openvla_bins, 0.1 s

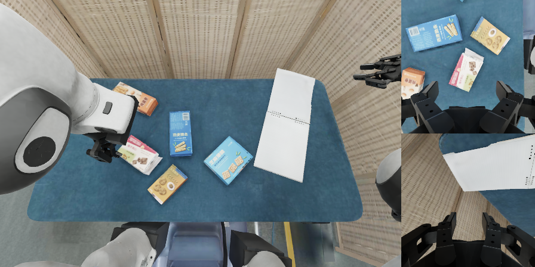R 600 -228 614, -46 -28 84, -62 78 -8, 40. L -207 11 443, -1 32 95, -15 94 -32, 85. Camera 748, 0 -35 -94

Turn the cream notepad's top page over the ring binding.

128 128 128 128 128 128 120 128 128 128 128 128 128 255
